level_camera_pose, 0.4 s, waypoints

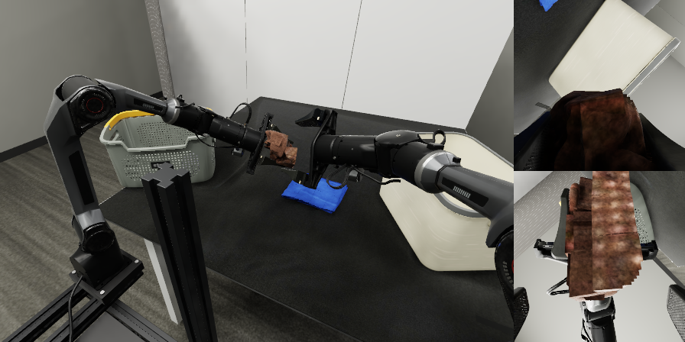R 87 307 537, -60 35 72, -29 74 -61, 106. L 71 377 628, 91 41 0, 32 -72 62, 55. Camera 601, 0 57 82, 100 0 0
R522577384440535572471574439106 L518594407591541500532428562055

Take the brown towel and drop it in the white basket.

R514582394440535572471574439106 L518592406592540499532427561015
